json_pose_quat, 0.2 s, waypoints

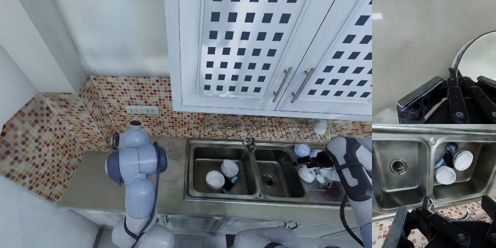R 339 -500 566, 24 33 -91, -8 94 32, 88. L 477 489 280, -24 23 -94, 11 97 21, 5. Camera -105 68 1345, 67 3 -74, 5 -100 0
{"right": {"position": [0.339, -0.500, 0.566], "rotation": [0.124, -0.020, 0.978, 0.168], "gripper": 0.088}, "left": {"position": [0.477, 0.489, 0.280], "rotation": [0.129, -0.044, -0.984, -0.113], "gripper": 0.005}}

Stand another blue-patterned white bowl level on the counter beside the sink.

{"left": {"position": [0.487, 0.491, 0.263], "rotation": [0.124, -0.053, -0.986, -0.101], "gripper": 0.000}}
